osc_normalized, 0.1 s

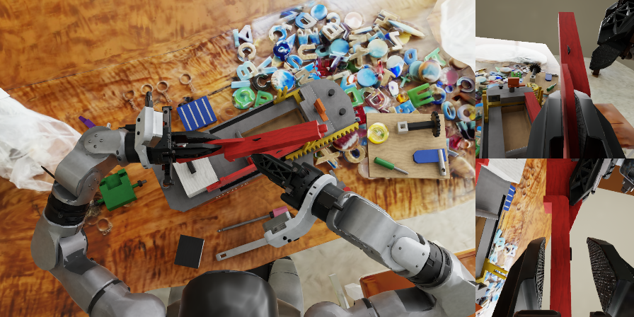R 250 -33 247, 53 74 -41, 12 42 90, 31. L 282 41 229, 8 -100 1, -99 -8 15, 7. Camera 117 -2 846, 23 1 -97, 4 -100 0

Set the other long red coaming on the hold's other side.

[-0.013, 0.017, 0.024, 0.005, 0.039, 0.058, 0.22, 0.020, -0.007, -0.024, 0.066, -0.017, 0.017, 1.00]
